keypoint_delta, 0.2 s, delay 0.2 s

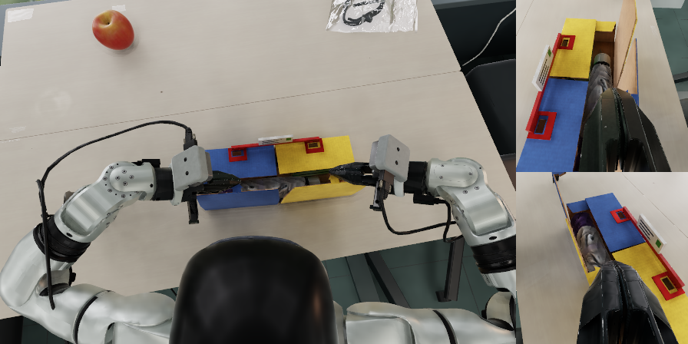R 132 493 161, -86 46 22, 26 2 97, 0. L -40 497 146, 89 43 17, 18 0 -98, 0. Camera 671, 0 95 31, 100 0 0

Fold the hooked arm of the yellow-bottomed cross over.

R500493500500500500500500500 L500493500501501499501501499
